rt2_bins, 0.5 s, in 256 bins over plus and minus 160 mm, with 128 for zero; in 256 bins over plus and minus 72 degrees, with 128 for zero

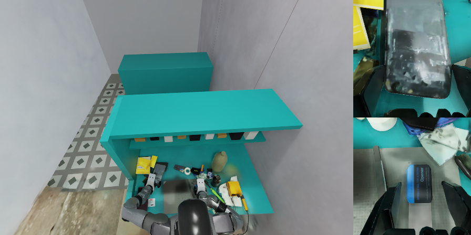R 242 -106 44, 63 0 -78, 0 -100 0, 48. L 311 207 34, 67 -26 -69, -35 -94 2, 76. Camera -60 63 1131, 67 -4 -74, -6 -100 -1

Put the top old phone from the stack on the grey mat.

0 128 128 128 128 128 128 105 128 128 128 128 128 128 73
